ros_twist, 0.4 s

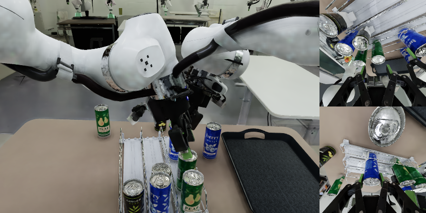R 539 -65 134, -17 34 -93, -90 -44 0, 53. L 394 -91 175, -7 -37 -93, 99 -17 0, 68. Camera -85 -15 554, 88 1 -47, 2 -100 2

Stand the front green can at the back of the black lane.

right_twist: {linear: {x: 0.000, y: 0.000, z: 0.000}, angular: {x: 0.00, y: 0.00, z: 0.00}}
right_gripper: {position: 0.012}
left_twist: {linear: {x: -0.100, y: -0.013, z: -0.014}, angular: {x: 0.00, y: 0.00, z: 0.00}}
left_gripper: {position: 0.067}
